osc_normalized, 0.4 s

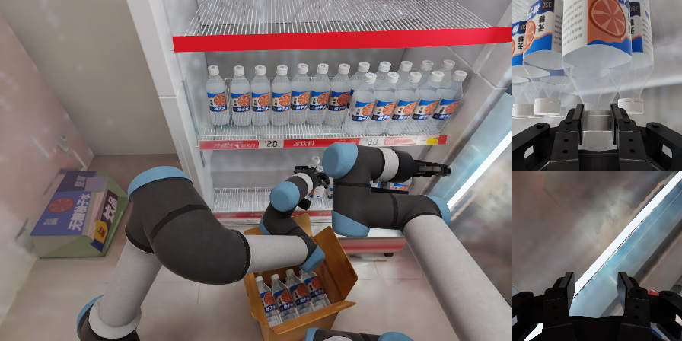R 352 -457 717, 10 -94 -32, 68 30 -67, 40. L 575 -257 485, 69 -57 -44, 64 77 1, 23. Camera -59 0 1216, 67 -3 -74, -7 -100 -2

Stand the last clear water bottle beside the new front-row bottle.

[0.000, 0.000, 0.000, 0.000, 0.000, 0.000, 0.05, 0.003, -0.003, -0.002, 0.000, 0.000, 0.000, 1.00]
